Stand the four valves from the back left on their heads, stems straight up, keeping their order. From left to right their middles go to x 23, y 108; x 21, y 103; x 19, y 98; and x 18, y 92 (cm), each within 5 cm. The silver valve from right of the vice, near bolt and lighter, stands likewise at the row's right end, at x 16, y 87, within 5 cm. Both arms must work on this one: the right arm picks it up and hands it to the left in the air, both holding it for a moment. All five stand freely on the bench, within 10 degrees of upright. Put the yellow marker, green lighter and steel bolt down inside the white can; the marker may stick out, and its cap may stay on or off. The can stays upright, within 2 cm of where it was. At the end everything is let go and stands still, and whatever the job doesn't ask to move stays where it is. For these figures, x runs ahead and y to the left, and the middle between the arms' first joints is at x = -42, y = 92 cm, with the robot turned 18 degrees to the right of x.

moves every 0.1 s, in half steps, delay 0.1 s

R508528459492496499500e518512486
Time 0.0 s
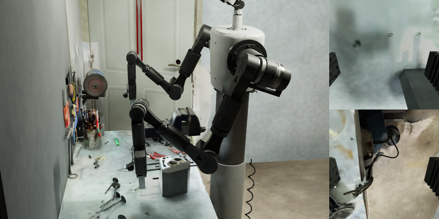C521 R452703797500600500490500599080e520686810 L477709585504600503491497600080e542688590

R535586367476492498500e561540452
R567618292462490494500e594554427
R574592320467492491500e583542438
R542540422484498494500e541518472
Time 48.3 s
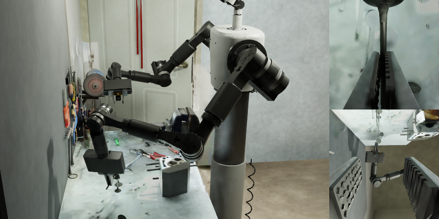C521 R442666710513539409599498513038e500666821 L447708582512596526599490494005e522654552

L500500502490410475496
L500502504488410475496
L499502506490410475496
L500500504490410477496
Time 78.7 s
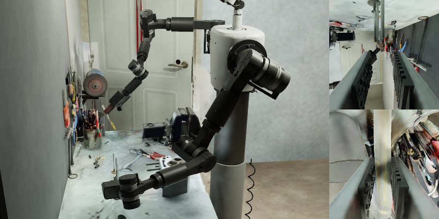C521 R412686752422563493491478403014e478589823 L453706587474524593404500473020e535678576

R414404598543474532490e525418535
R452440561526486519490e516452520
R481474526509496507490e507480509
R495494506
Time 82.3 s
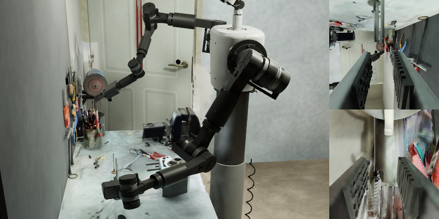C521 R402682769414550494506499400026e480583830 L453706587474524593404500473020e535678576

hold
hold
hold
hold
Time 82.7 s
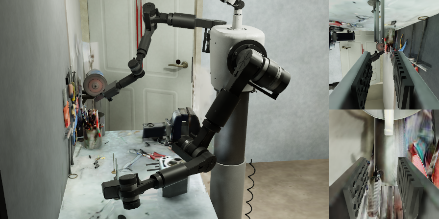C521 R402683769414550494506499400026e480583830 L453706587474524593404500473020e535678576

hold
hold
hold
hold
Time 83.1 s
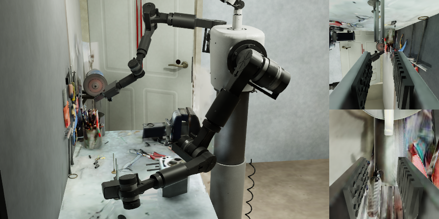C521 R402683769414550494506499400026e480583830 L453706587474524593404500473020e535678576

done
